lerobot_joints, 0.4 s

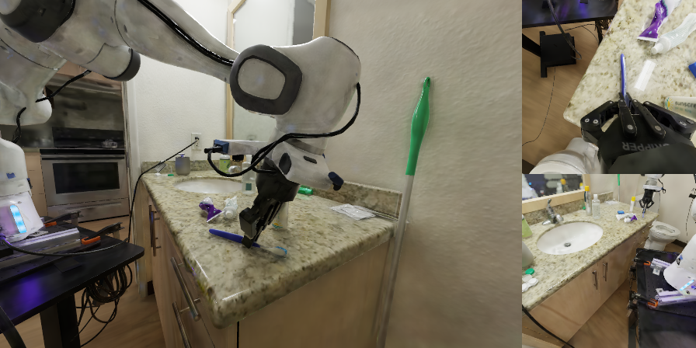R joints -74 54 -10 -64 14 94 10, 144 -643 16, 6 40 -91, 99 -13 1, 11. Camera -183 -800 200, 91 38 -15, 39 -92 3
{"j1.pos": -74.1, "j2.pos": 54.5, "j3.pos": -9.9, "j4.pos": -63.8, "j5.pos": 14.4, "j6.pos": 94.2, "j7.pos": 10.3, "grip.pos": 12}

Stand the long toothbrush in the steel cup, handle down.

{"j1.pos": -73.6, "j2.pos": 53.8, "j3.pos": -10.3, "j4.pos": -64.5, "j5.pos": 14.1, "j6.pos": 94.2, "j7.pos": 10.2, "grip.pos": 0}
